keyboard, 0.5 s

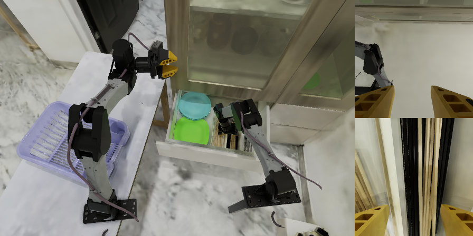R 294 1194 527, 35 94 -6, 92 -35 -19, 59. L -26 569 527, 100 0 1, 0 -100 3, 42. Camera 860, -2 88 47, 100 2 0

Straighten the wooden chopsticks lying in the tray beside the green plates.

R> x1
